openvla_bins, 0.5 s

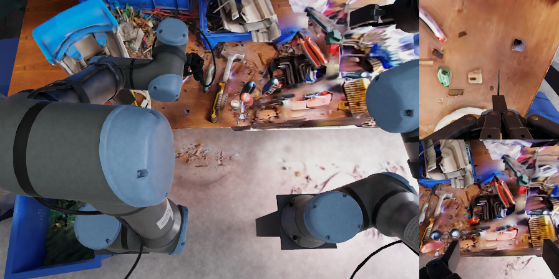R 338 -237 604, -2 -18 98, 100 -2 2, 88. L -138 -149 988, -16 36 92, 29 91 -31, 1. Camera 985, -1 -31 -95

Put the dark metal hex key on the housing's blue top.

128 128 128 128 128 128 255 111 80 42 129 122 114 0
